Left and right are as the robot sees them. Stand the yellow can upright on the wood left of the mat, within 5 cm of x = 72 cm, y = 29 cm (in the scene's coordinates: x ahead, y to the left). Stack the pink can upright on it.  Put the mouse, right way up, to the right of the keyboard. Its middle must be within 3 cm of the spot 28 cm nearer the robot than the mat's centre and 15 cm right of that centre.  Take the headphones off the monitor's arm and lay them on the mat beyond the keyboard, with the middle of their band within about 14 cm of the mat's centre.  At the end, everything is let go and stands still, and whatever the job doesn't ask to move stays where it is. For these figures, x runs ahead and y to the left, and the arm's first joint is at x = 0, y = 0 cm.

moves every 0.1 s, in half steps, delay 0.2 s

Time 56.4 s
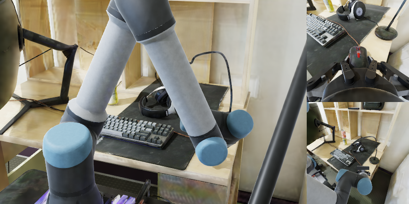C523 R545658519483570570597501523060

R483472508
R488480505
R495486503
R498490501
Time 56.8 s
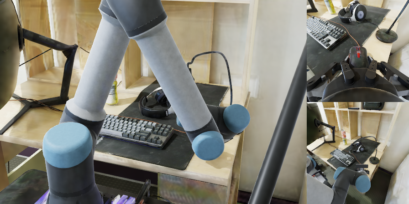C523 R543655520483570570597501523060

R500492500
R500494500
R502494501
R502496501
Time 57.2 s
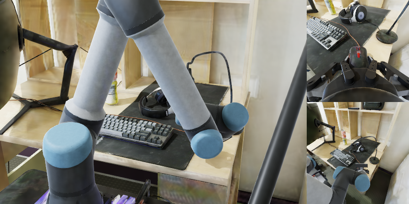C523 R543654520483570570597501523060

hold
hold
hold
R493502504500508500490
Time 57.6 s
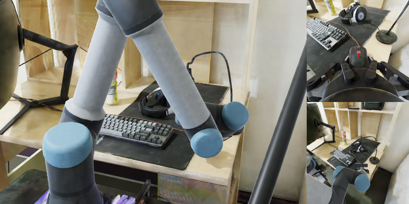C523 R543653520483570570597500523060

R483504508500514500490
R472508511500522500490
R465510514500526500490
R460510516500530500490
R461508515500528500490
